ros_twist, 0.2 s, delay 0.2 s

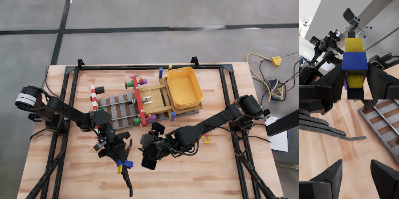R -123 33 148, 19 69 -70, 96 -27 0, 32. L -197 113 182, -89 -46 -5, -25 58 -77, 25. Camera -315 -10 1017, 43 1 -90, -1 -100 -1

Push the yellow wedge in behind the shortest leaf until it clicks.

right_twist: {linear: {x: 0.000, y: 0.000, z: 0.000}, angular: {x: 0.00, y: 0.00, z: 0.00}}
right_gripper: {position: 0.033}
left_twist: {linear: {x: 0.009, y: 0.008, z: 0.006}, angular: {x: -0.16, y: 0.00, z: -0.10}}
left_gripper: {position: 0.000}
